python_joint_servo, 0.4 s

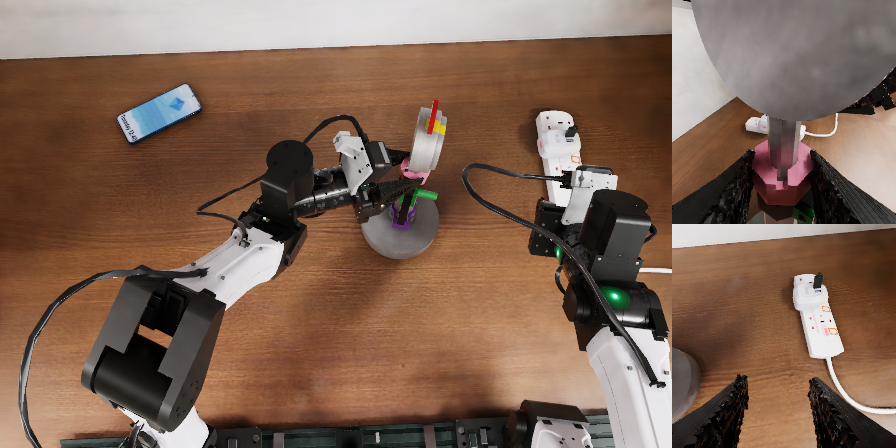R joints -10 59 39 -21 0 0, 318 -304 177, 75 -13 -65, -18 -98 0, 41. L joints -28 106 56 45 48 4, 368 -87 225, 24 -97 -6, -97 -24 0, 40. Camera 33 24 906, 35 0 -94, -4 -100 -1
right.servo_j([-0.169, 1.030, 0.688, -0.370, 0.007, 0.005])
right.gripper.move(0.041)
left.servo_j([-0.491, 1.854, 0.977, 0.782, 0.842, 0.077])
left.gripper.move(0.040)

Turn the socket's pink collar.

left.servo_j([-0.489, 1.857, 0.981, 0.778, 0.856, 0.078])
left.gripper.move(0.058)
